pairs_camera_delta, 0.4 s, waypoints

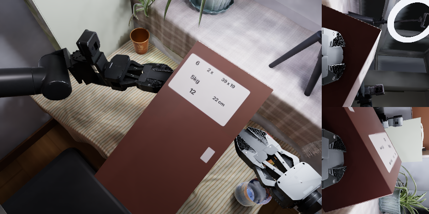R 187 65 534, -53 -65 55, 85 -46 28, 0. L 19 -68 587, 94 17 -29, -29 84 -46, 0. Camera 768, 0 -41 -91

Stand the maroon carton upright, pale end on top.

R: position x=-16 y=-10 z=-25 rotation rx=+3.7 ry=+0.0 rz=-1.8 | L: position x=-3 y=+3 z=-34 rotation rx=+0.9 ry=+4.8 rz=-1.3
